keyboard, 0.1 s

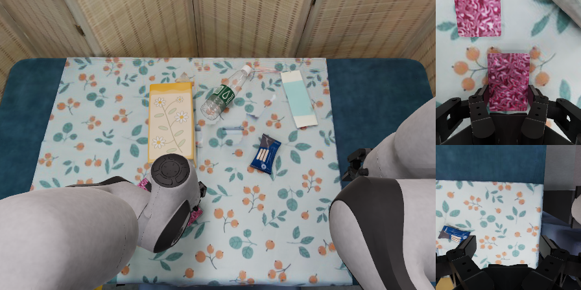R 240 568 131, 0 100 -2, -1 -2 -100, 85. L -94 848 176, -1 100 -1, 70 2 71, 52. Camera 870, -1 92 40, 100 1 0

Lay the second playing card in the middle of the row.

L> a1 r1 s1 x17
